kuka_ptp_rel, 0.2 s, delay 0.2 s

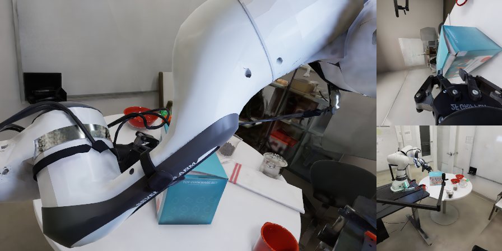R joints 32 75 10 -61 -64 77 56, 591 169 172, 7 -96 -28, -1 28 -96, 55. Camera 247 504 504, 57 -70 -42, -69 -69 22

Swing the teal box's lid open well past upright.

PTP_REL {A1 0.00, A2 -0.31, A3 0.00, A4 -0.58, A5 -0.17, A6 0.21, A7 0.05}
GRIP(56.0)
